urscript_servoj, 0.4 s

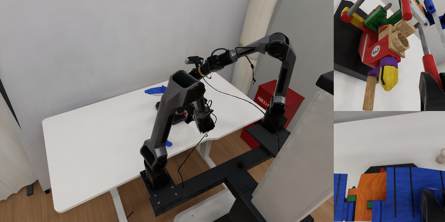R joints 39 100 -61 -49 22 82, 383 -68 208, 63 19 -75, 6 -98 -20, 8. L joints -83 112 -35 -71 -65 -30, 227 1 176, 88 -30 -36, 6 -70 72, 12. Camera -392 449 840, 66 -33 -68, -45 -89 0
servoj([0.6818, 1.7508, -1.0665, -0.8613, 0.3772, 1.4295]) # right
rq_move(235) # right
servoj([-1.4420, 1.9540, -0.6186, -1.2469, -1.1381, -0.5251]) # left
rq_move(226) # left

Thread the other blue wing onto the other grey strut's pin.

servoj([0.6832, 1.7393, -1.0532, -0.9058, 0.4135, 1.4437]) # right
rq_move(255) # right
rq_move(255) # left
